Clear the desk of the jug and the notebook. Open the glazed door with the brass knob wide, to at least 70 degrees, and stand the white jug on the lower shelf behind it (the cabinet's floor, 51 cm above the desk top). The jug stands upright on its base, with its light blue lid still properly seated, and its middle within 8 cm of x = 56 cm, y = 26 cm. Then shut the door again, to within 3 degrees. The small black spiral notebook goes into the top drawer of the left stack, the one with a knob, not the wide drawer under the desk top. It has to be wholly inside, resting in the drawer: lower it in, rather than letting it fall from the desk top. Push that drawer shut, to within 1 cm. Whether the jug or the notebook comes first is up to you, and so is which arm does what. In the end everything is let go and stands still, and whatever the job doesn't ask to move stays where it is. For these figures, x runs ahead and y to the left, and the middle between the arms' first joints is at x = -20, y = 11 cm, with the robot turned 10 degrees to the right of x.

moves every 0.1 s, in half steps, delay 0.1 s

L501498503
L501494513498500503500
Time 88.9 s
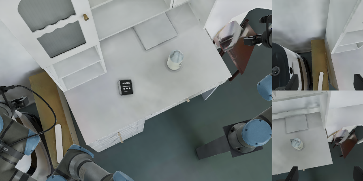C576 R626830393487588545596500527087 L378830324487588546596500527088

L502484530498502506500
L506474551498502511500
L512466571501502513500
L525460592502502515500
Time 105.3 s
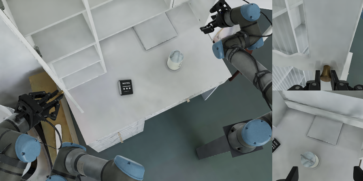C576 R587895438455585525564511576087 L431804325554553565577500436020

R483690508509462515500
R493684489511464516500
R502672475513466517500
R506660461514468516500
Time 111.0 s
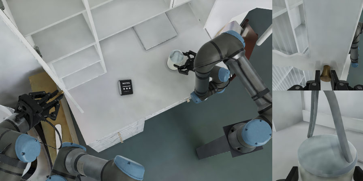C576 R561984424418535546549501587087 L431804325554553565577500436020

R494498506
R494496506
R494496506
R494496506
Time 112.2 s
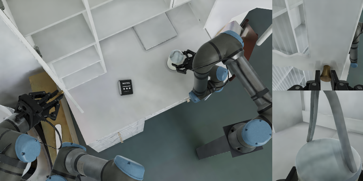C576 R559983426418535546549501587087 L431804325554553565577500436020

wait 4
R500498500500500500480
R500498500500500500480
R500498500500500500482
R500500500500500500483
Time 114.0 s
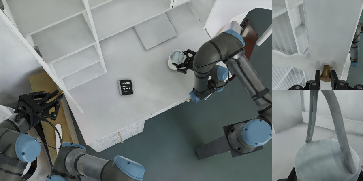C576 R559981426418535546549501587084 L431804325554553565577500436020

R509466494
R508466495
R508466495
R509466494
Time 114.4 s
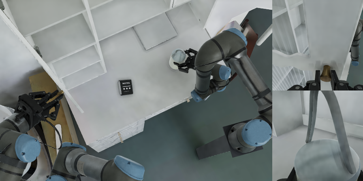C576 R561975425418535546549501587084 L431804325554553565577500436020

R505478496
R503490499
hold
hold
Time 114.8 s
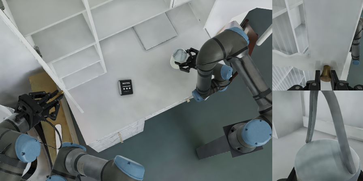C576 R562972424418535546549501587084 L431804325554553565577500436020

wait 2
R491494504
R463478514498502499490
R424452527498504496490
R379422535496506495490
R344392529494506494490
R316364514494508494490
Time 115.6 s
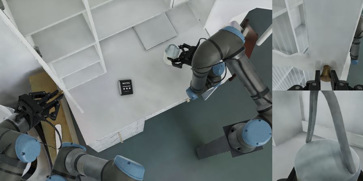C576 R547962429420537547551501586084 L431804325554553565577500436020

R299336489494510494490
R291312456498512496490
R301296421498512496490
R318282387501512498490
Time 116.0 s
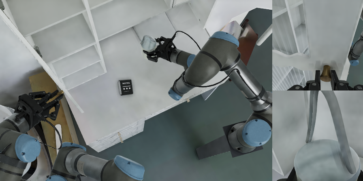C576 R511933426425541551557501582084 L431804325554553565577500436020

R346274362503510499490
R378274345503510502490
R416284341504510505490
R448302346506510506490
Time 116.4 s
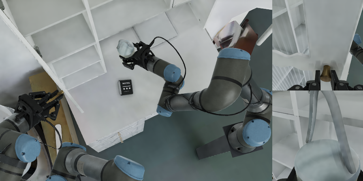C576 R485893402428541556562500579084 L431804325554553565577500436020

R476326362506508506490
R495358385506506506490
R504394415503504507490
R505436447
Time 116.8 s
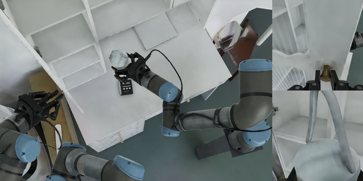C576 R480863378430536561566500576084 L431804325554553565577500436020

R502472478
R502494494
hold
hold
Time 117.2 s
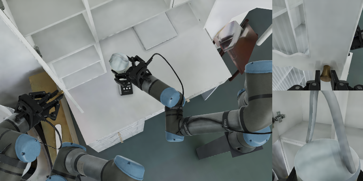C576 R481857373430535562566500575084 L431804325554553565577500436020

hold
R494500501
R480496506
R455492512500502500490
R431488520
R410484526500504500490
R395482535
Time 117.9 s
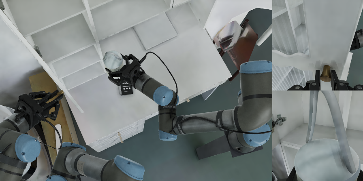C576 R472855376430535562567501575084 L431804325554553565577500436020

R384482540501504498490
R376484550
R373484555501504498490
R373488562500504500490
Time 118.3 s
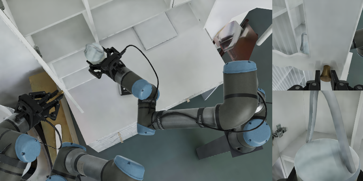C576 R451851383432535564568500573084 L431804325554553565577500436020

R377490567500506500490
R384496571
R391500571500504500490
R403504571
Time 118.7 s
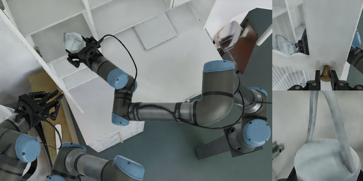C576 R429848395433535566570500571084 L431804325554553565577500436020

R415508571500504500490
R428510568501504498490
R440512561
R452512553501504498490
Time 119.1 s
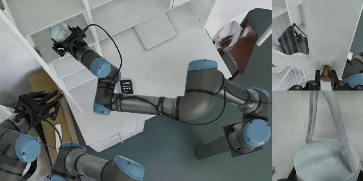C576 R414849407435534568572500569084 L431804325554553565577500436020

R464514546
R476512534
R486508522
R495506508
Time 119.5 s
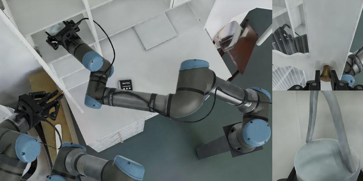C576 R408850415436534569573500568084 L431804325554553565577500436020

R498506503
R499506502
R499504502
R499504502
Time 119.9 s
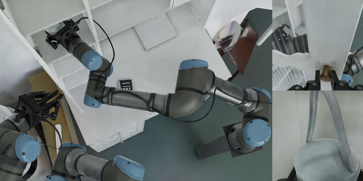C576 R408850415436534569573500568084 L431804325554553565577500436020

R499506502
R500506500
hold
hold
hold
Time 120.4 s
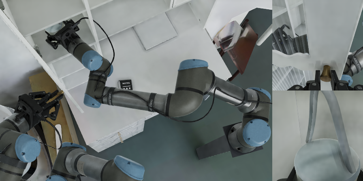C576 R408851416436535569573499568084 L431804325554553565577500436020

hold
R500502500
R500504500
R500508500
R500510500
R500512500
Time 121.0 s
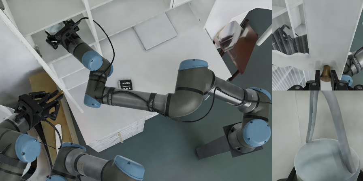C576 R408851416436534569573500568084 L431804325554553565577500436020

R500512500
R500512500
R500510500
R498510499
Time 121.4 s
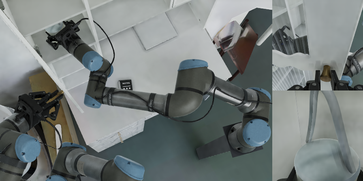C576 R408852416436534569573500568084 L431804325554553565577500436020

R498510499
R500510500
R500508500
R500510500
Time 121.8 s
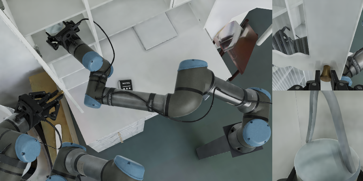C576 R408854416436534569573500568084 L431804325554553565577500436020

R500508500
R500508500
R500508500
R500506500
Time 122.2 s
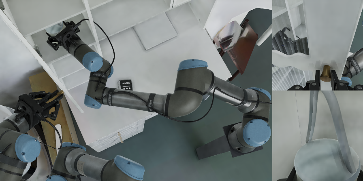C576 R408854416436534569573500568084 L431804325554553565577500436020

R500506500
R500506500
R498504499
hold
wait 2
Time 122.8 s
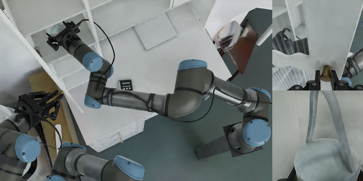C576 R408855416436535569573500568084 L431804325554553565577500436020

hold
R500498500499500502514
hold
hold
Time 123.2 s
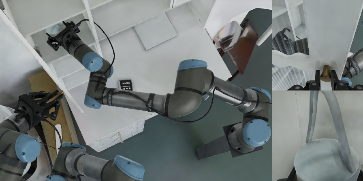C576 R408855416436534569573500568085 L431804325554553565577500436020

hold
hold
hold
R505500496
R513498482498502499500
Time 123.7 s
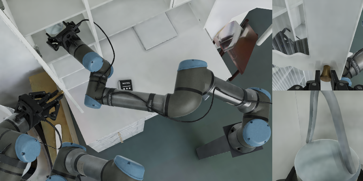C576 R408855415436534569573500568087 L431804325554553565577500436020

R526494462495504497500
R543488440490506496500
R563490426489508495500
R585492414487508494500
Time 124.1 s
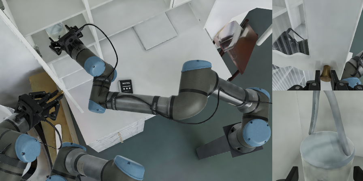C576 R413855408438538569575501566087 L431804325554553565577500436020

R604494407488510493500
R624500406488510493500
R638504410490510494500
R648510416492510495500
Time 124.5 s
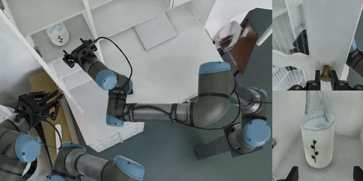C576 R432855392445546569579502562087 L431804325554553565577500436020

R651516425494510494500
R649520436494510494500
R639522448496510495500
R620520460498508496500
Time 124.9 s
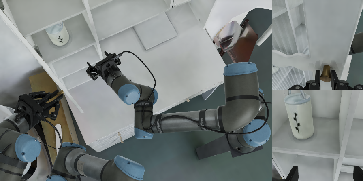C576 R459859379451551570583502556087 L431804325554553565577500436020

R591518472499506497500
R557512484
R526504493
R508500498
